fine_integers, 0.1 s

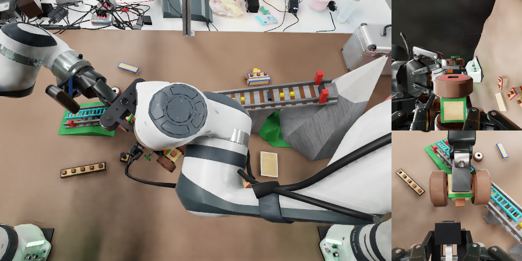R 260 107 292, 32 29 -90, 81 -58 10, 47. L 312 156 315, -60 -79 -16, 18 6 -98, 43. Camera -1 -5 847, 45 -3 -89, 0 -100 3
25966,10711,29180,-26223,-13814,-6535,4718,31224,15638,31467,-7998,-20096,17668,4288

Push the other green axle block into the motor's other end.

25910,10450,28801,-26253,-13815,-6474,680,31137,15684,31421,-8149,-20094,17715,265
